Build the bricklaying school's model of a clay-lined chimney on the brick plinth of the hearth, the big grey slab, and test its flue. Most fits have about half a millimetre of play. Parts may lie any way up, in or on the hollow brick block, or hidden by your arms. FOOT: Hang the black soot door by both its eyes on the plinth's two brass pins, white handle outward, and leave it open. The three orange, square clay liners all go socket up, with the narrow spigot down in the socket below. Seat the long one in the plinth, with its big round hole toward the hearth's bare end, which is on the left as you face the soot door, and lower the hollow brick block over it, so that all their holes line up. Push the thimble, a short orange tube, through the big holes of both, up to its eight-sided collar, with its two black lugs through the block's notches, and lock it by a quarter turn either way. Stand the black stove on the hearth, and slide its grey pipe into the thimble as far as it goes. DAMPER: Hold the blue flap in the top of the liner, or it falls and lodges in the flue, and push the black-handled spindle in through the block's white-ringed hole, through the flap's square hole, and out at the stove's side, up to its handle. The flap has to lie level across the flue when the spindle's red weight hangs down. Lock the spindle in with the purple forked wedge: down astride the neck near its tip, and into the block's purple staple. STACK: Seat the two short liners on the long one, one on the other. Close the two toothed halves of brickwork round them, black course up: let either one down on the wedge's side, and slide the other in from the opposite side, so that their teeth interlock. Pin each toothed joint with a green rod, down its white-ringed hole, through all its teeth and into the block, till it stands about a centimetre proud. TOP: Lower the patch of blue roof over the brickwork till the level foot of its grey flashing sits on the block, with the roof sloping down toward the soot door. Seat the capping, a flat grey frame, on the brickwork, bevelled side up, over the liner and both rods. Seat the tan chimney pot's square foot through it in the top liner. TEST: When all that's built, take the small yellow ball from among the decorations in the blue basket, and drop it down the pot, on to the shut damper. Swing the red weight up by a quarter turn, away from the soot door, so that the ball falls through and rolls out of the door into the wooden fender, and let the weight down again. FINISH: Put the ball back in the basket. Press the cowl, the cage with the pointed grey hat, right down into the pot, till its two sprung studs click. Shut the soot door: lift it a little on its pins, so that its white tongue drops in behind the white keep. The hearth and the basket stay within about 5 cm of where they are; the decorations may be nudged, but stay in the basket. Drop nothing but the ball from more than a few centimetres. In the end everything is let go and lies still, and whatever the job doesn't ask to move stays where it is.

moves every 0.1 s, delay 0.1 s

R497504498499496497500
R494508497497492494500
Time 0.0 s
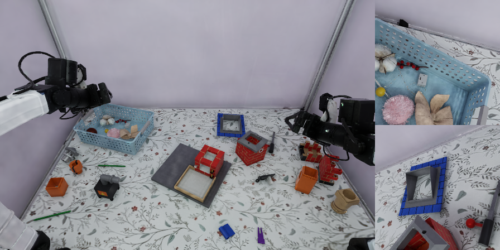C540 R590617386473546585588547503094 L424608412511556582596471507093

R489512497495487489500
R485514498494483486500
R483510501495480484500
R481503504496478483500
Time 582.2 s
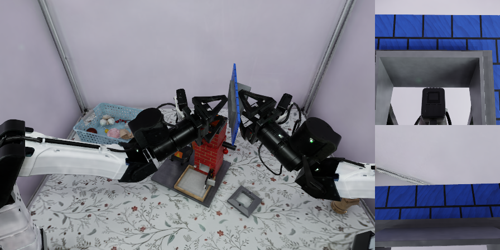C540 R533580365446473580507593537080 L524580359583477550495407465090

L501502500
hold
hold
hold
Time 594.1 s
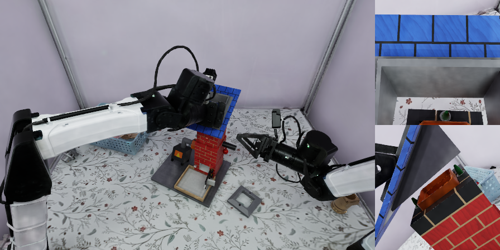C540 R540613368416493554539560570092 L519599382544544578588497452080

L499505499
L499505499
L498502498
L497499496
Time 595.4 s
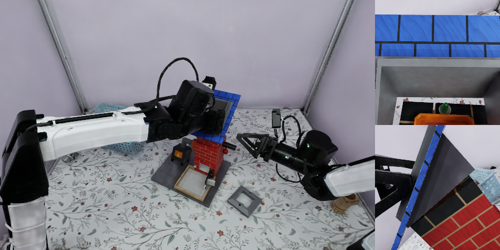C540 R540613368416493554539560570092 L520603382545542579588496452080

L505506498496501507490
L502506499496501507490
L500506499496501507490
L499508500497501506490
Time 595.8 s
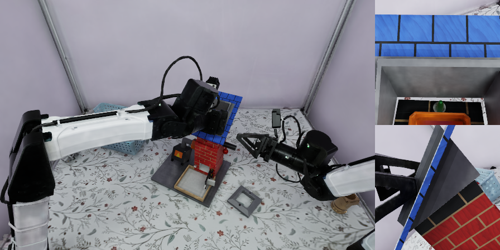C540 R540613368416493554539560570092 L521604382543545578588499452080

L498510501498501505490
L498508501498501503490
L499506501498500503490
L500506500498501502490
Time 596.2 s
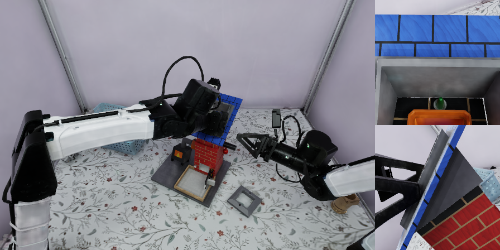C540 R540613368416493554539560570092 L521605382542546578588501452080

L500506499498501502490
L500505500
L500504499
L500504499
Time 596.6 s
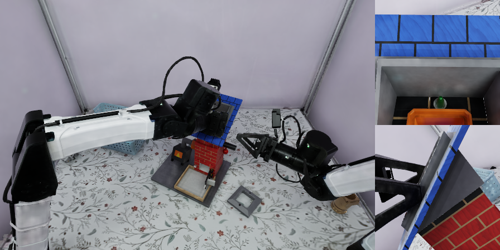C540 R540613368416493554539560570092 L521605382542547578588501452080

L500503499
hold
hold
L500498500
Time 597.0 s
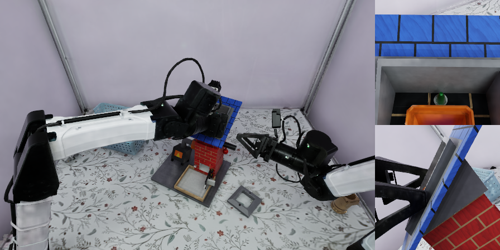C540 R540613368416493554539560570092 L521607382541548577587502452080

L500498500
L500498500
hold
hold
hold
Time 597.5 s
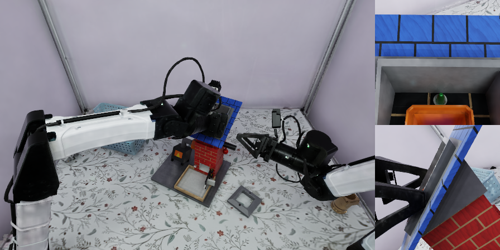C540 R540613368416493554539560570092 L521607382542549577587502451080

hold
L501499500500500499509
L502499500
L502503501
L503507501
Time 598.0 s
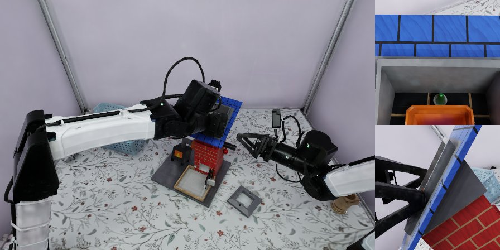C540 R540613368416493554539560570093 L521607382542549576587502451080

L503512501501500498500
L503516501
L503522502
L502522501
L503522501
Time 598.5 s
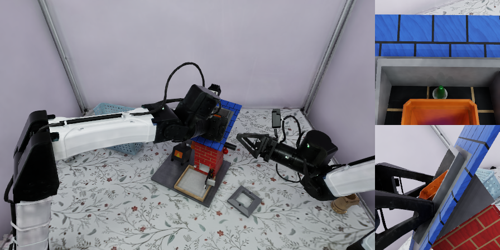C540 R540613368416493554539560570093 L521610382542549576587502451080

L503522501
L503522501
L503521501
L503519501
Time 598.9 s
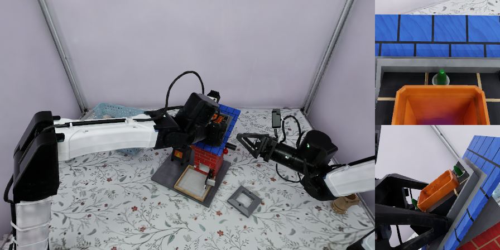C540 R540613368416493554539560570093 L521616382542549576587502451080

L502518501
L502516501500500499500
L501517500
L501517500
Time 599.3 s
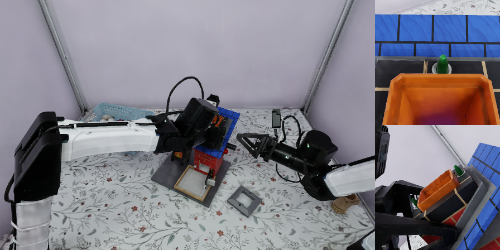C540 R540613368416493554539560570093 L521618382542549576587502451080

L500519500500499500500
L500519499499499501500
L500516500
L499513499
